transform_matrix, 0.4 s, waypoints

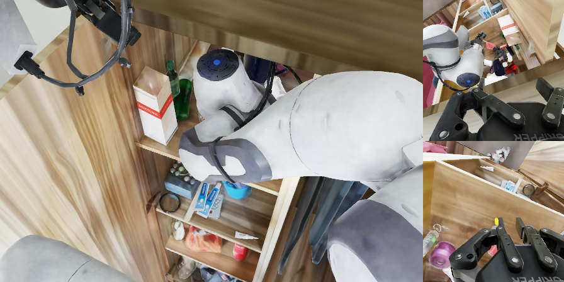R 418 98 46, 20 -1 -98, -23 97 -6, 27. L 315 240 468, 49 -20 -85, 56 82 14, 88. Camera -105 6 835, 56 13 -82, 22 -98 0
right matrix: -0.953 -0.229 0.196 0.418 -0.237 0.972 -0.014 0.098 -0.187 -0.060 -0.981 0.046; gripper: 0.027
left matrix: -0.666 0.562 0.490 0.315 0.545 0.816 -0.196 0.240 -0.510 0.136 -0.850 0.468; gripper: 0.088

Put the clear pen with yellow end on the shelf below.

right matrix: -0.913 -0.336 0.230 0.468 -0.343 0.939 0.009 0.103 -0.219 -0.071 -0.973 0.042
left matrix: -0.667 0.559 0.493 0.316 0.541 0.818 -0.197 0.240 -0.513 0.135 -0.848 0.468
